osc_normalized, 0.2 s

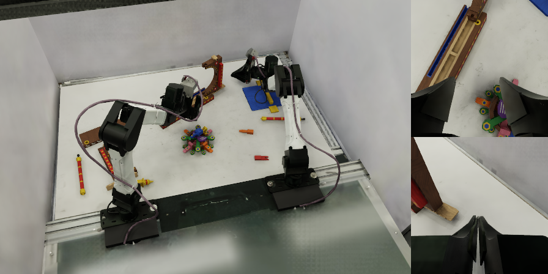R 597 -246 56, 56 83 -4, 83 -56 2, 0. L 371 12 111, 68 -54 -50, -62 -78 0, 73. Camera -595 162 1148, 61 -14 -78, -22 -98 0

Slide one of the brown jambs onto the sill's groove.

[-0.060, 0.117, -0.016, -0.001, 0.005, 0.013, 1.00, 0.000, 0.000, 0.000, 0.000, 0.000, 0.000, -0.71]
